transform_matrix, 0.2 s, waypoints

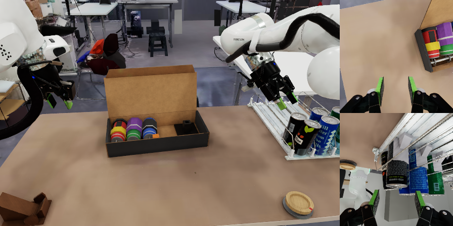R 552 -423 154, -66 -40 -64, 52 -85 0, 68. L 528 336 202, 33 -7 -94, -19 -98 0, 45. Camera -149 53 564, 85 -7 -52, -8 -100 0
right matrix: 0.545 0.520 -0.658 0.552 0.332 -0.854 -0.400 -0.423 -0.770 -0.001 -0.638 0.154; gripper: 0.068
left matrix: 0.924 -0.187 0.333 0.528 -0.175 -0.982 -0.065 0.336 0.340 0.002 -0.941 0.202; gripper: 0.045

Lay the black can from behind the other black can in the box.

right matrix: 0.544 0.519 -0.659 0.546 0.330 -0.855 -0.401 -0.426 -0.772 0.000 -0.636 0.139
